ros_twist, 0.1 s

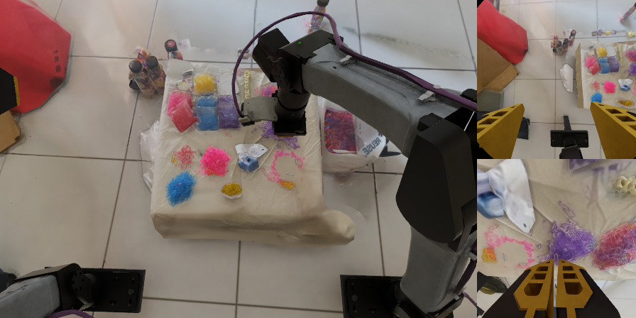R 353 -90 39, -1 -1 -100, 100 -1 -1, 2. L 274 356 312, 50 2 -87, 0 -100 -2, 93. Camera 89 1 610, 31 2 -95, 2 -100 -1

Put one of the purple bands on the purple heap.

right_twist: {linear: {x: 0.015, y: -0.002, z: -0.004}, angular: {x: 0.05, y: -0.02, z: -0.05}}
right_gripper: {position: 0.017}
left_twist: {linear: {x: 0.000, y: 0.000, z: 0.000}, angular: {x: 0.00, y: 0.00, z: 0.00}}
left_gripper: {position: 0.093}
